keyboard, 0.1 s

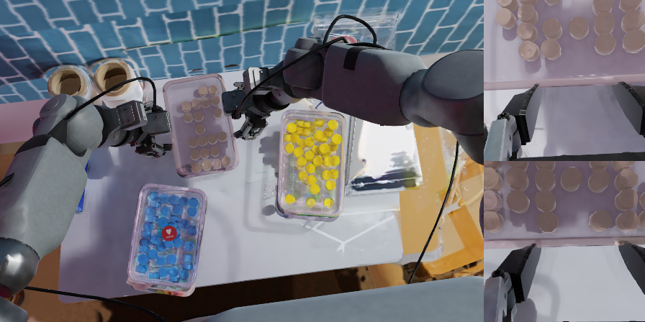R -21 1192 365, -43 90 0, -16 -8 98, 71. L -150 1192 340, 39 89 22, 21 15 -97, 61. Camera 1221, 0 97 23, 100 0 0

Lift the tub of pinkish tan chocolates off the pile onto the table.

R> d1 x1 L> a2 x1
